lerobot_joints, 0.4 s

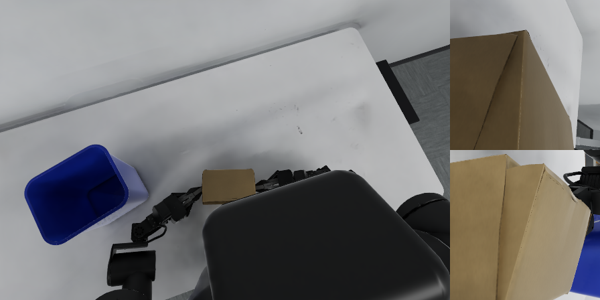R joints 39 -20 4 -109 7 -15 65, 169 -72 86, 12 93 -35, 99 -13 0, 0. L joints 41 21 1 -111 -2 -13 -56, 212 118 91, 34 -87 -35, -93 -36 -1, 0. Camera 154 46 859, 21 -6 -97, -28 -96 0
{"right_j1.pos": 38.9, "right_j2.pos": -20.0, "right_j3.pos": 4.4, "right_j4.pos": -109.3, "right_j5.pos": 6.8, "right_j6.pos": -15.4, "right_j7.pos": 64.5, "right_grip.pos": 0, "left_j1.pos": 41.5, "left_j2.pos": 20.7, "left_j3.pos": 1.0, "left_j4.pos": -111.3, "left_j5.pos": -2.1, "left_j6.pos": -12.6, "left_j7.pos": -55.6, "left_grip.pos": 0}

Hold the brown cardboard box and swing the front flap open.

{"right_j1.pos": 42.1, "right_j2.pos": -20.9, "right_j3.pos": 1.4, "right_j4.pos": -111.4, "right_j5.pos": 4.3, "right_j6.pos": -15.9, "right_j7.pos": 64.6, "right_grip.pos": 0, "left_j1.pos": 41.7, "left_j2.pos": 20.1, "left_j3.pos": -1.7, "left_j4.pos": -114.6, "left_j5.pos": -4.0, "left_j6.pos": -9.6, "left_j7.pos": -55.5, "left_grip.pos": 0}
